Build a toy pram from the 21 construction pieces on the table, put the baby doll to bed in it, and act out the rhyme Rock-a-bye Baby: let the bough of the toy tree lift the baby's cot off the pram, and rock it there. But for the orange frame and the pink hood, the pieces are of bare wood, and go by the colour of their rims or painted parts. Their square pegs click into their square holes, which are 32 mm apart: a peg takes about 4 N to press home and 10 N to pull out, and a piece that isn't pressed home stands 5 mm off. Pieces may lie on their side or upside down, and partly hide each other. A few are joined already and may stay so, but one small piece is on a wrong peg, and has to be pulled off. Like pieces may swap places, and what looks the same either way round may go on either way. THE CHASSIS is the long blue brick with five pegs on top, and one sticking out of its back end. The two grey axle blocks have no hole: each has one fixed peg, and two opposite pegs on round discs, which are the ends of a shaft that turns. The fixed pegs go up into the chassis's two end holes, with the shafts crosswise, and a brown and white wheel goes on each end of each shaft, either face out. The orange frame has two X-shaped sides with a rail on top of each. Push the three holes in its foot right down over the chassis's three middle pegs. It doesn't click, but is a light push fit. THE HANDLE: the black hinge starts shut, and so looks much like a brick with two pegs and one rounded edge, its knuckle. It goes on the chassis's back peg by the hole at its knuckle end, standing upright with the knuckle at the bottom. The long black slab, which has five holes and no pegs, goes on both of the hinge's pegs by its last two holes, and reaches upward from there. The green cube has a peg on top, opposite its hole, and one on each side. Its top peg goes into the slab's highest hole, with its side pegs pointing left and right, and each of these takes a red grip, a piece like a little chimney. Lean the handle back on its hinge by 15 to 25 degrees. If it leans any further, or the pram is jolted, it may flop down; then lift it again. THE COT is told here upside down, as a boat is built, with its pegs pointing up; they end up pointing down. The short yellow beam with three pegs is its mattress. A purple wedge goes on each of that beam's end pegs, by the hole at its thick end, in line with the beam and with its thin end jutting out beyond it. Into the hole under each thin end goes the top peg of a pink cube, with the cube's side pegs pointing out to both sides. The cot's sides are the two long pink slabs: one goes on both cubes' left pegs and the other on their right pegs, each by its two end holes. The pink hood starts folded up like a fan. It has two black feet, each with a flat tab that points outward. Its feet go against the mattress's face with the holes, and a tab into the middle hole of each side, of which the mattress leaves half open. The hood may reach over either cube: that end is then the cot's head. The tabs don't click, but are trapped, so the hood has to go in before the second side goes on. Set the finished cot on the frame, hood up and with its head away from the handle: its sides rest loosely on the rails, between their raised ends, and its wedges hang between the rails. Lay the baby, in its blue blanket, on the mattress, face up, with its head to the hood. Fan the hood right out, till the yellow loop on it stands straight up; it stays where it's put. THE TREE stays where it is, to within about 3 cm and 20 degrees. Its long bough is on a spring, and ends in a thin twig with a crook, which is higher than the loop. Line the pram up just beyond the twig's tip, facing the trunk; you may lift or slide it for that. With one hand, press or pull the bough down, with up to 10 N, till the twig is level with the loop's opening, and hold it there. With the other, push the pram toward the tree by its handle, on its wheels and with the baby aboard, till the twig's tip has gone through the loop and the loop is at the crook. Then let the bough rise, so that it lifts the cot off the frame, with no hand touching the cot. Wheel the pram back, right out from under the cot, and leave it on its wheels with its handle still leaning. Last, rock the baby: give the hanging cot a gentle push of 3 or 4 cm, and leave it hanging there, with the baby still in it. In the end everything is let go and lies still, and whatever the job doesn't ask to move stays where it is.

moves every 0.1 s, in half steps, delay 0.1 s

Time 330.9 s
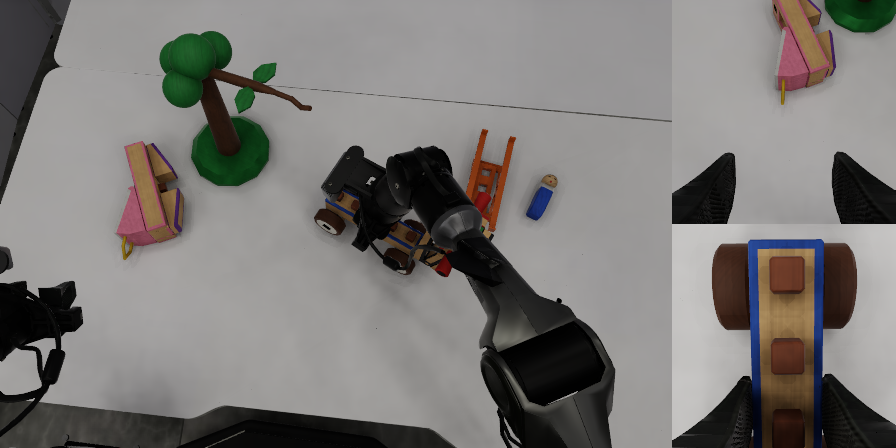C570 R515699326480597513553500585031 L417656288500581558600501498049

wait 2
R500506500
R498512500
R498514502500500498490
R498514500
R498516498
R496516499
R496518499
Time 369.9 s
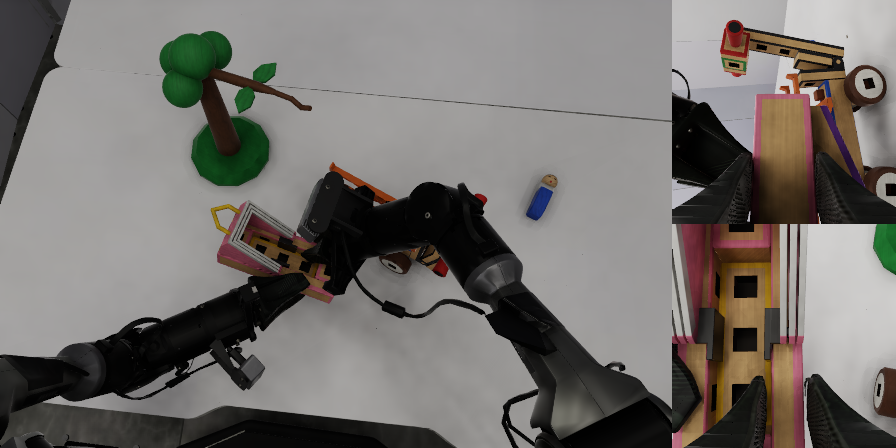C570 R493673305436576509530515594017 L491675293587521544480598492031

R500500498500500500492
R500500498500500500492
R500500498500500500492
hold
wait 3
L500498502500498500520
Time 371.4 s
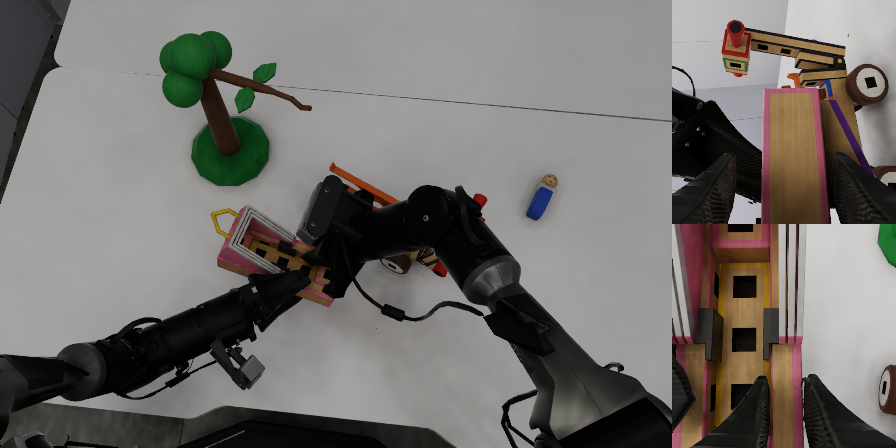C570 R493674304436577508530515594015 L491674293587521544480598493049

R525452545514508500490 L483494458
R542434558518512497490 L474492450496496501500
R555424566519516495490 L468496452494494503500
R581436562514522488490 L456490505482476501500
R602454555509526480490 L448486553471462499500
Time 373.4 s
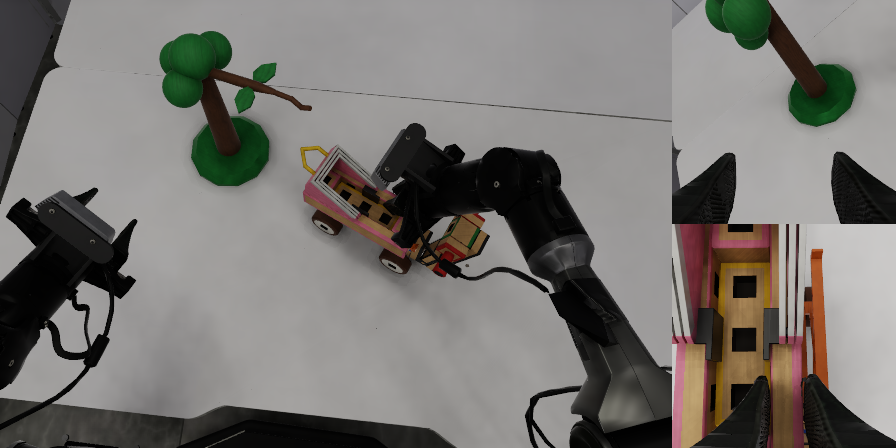C570 R521669320456586526553502585015 L433652310518557580575545451049

L432516432458442464500
L446516430462446468500
L457514432465450469500
L468512436469456473500
L472510442474460476500
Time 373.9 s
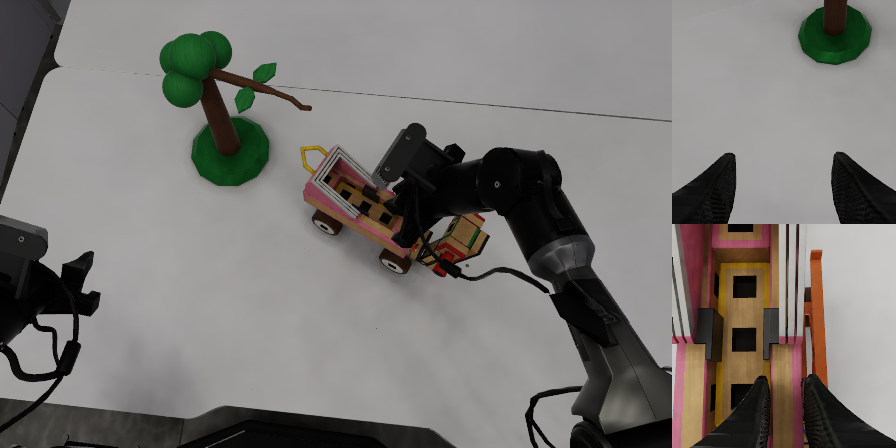C570 R521669320456586526553502585015 L421654298504574568596516477049

L479508447476466479500
L484506450479470481500
L490504465486480488500
L497502480493490493500
L498502490495496497500
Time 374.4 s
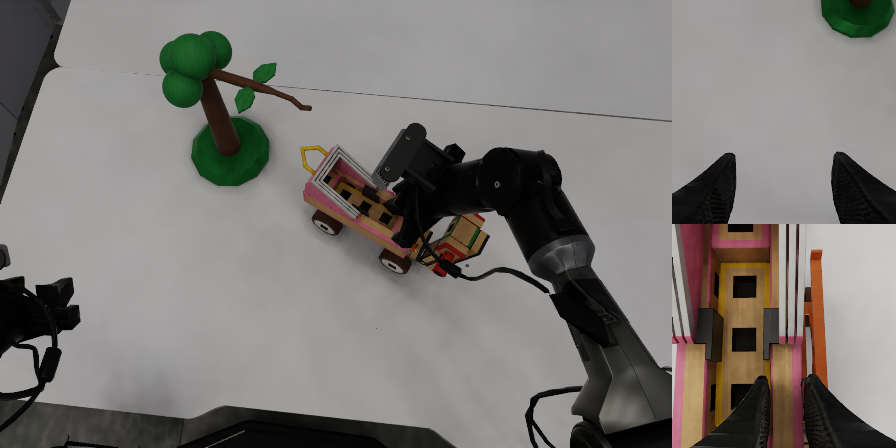C570 R521669320456586526553502585015 L417655289500581559600502497049

L499500494
L499500496
hold
hold
hold
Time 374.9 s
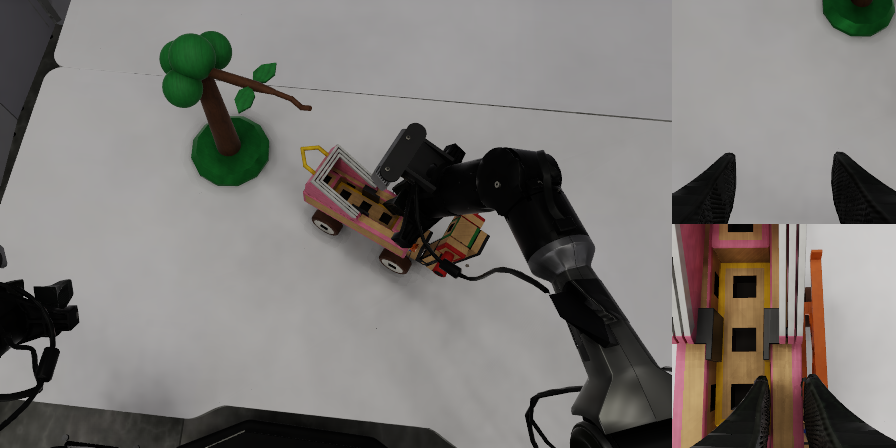C570 R521669320456586526553502585015 L417655288501581558600500498049

hold
hold
hold
R508498513
R516496522
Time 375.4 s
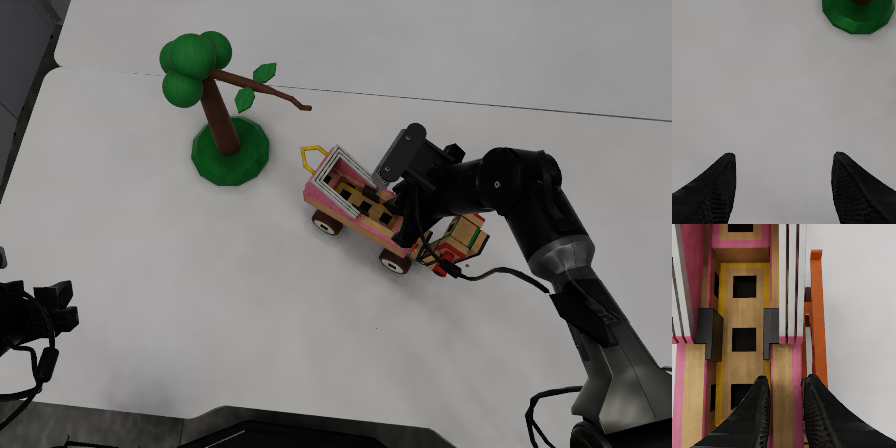C570 R521669320456586526553501585015 L417655288501581558600500498049

R516496524
R516500522498498498490
R513502516
R510502515
R512502512
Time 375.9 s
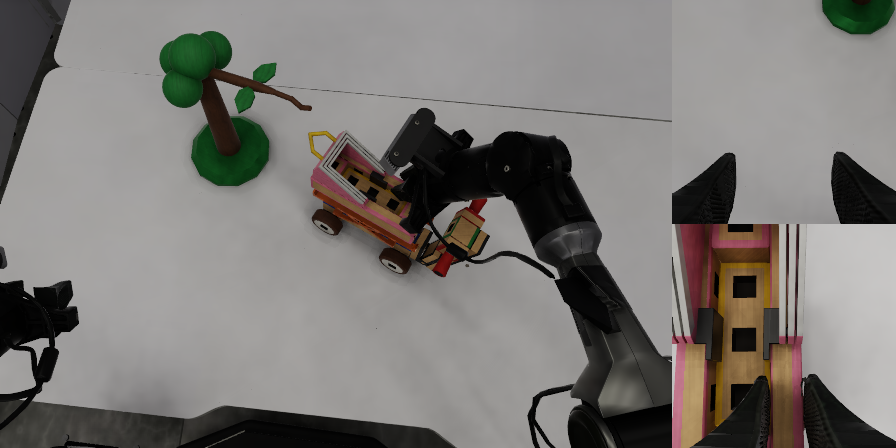C570 R524667325456585528553500585015 L417655288501581558600500498049

R510504511
R507508505
R502512502
R500514500
R500516500
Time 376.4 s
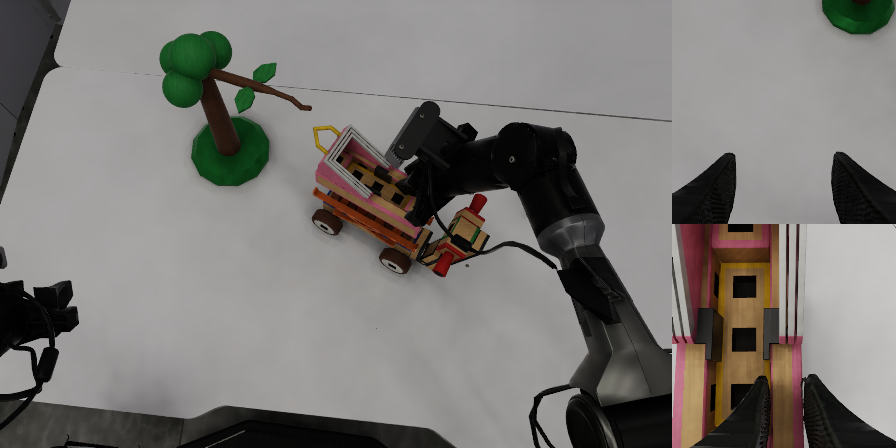C570 R525667327456586527553500585015 L417655288501581558600500498049

R500514500
R500512500
R500512500
R500512500
R500508500
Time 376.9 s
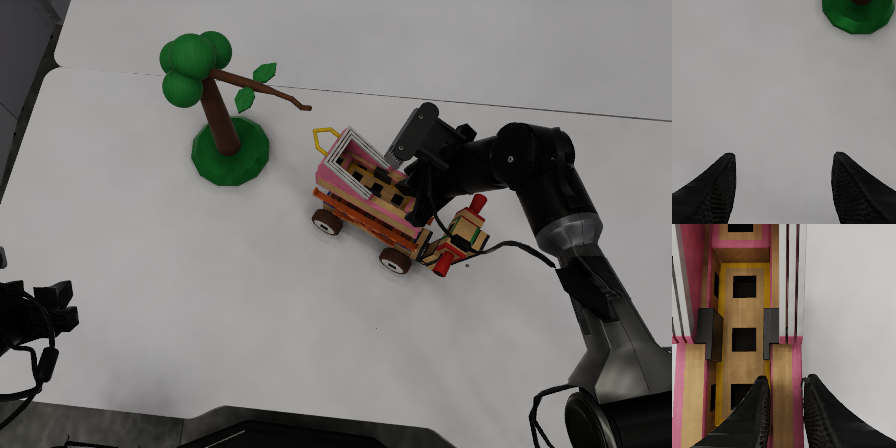C570 R525668327456586527552500585015 L417655288501581558600500498049

R500504500
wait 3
R498502498
R498504498
R500508498
R500508498
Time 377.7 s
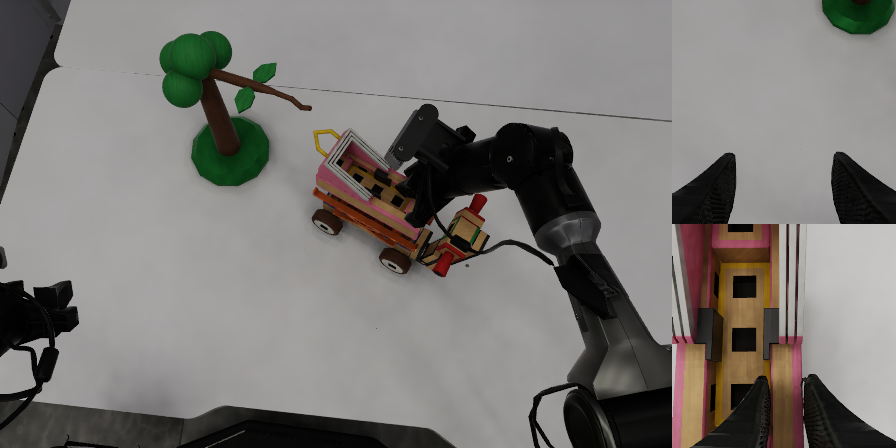C570 R525670327456586526552501585015 L417655288501581558600500498049

R498508500
R498508502
R499510504
R498514502
R498514502
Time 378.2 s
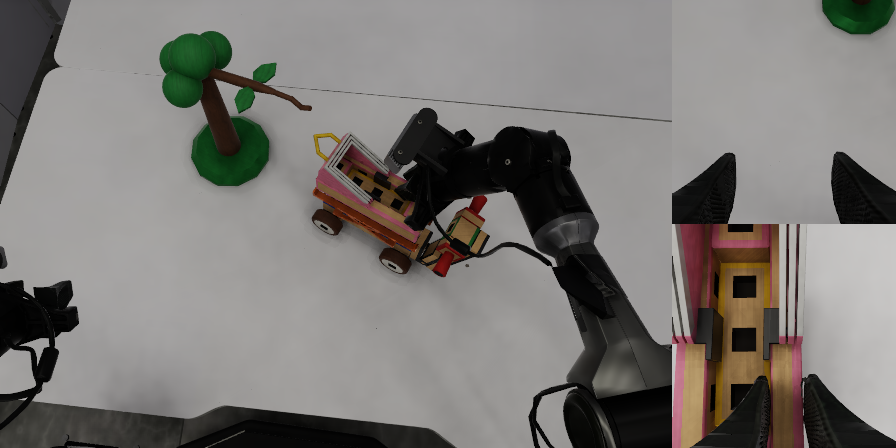C570 R525671326456586525552502585015 L417655288501581558600500498049

R498516502
R498516502
R498514502
R498514502
R498516502
